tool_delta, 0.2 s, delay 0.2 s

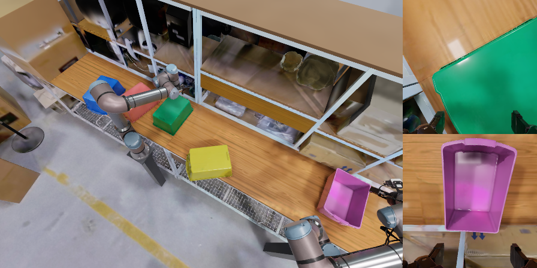R 955 1074 223, 22 89 40, -86 -1 51, 87. L -199 1274 1061, 2 100 4, -87 4 -50, 88. Camera 1479, 0 88 48, 100 0 0

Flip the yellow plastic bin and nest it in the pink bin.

R500500500500500500501 L418624507495502444500
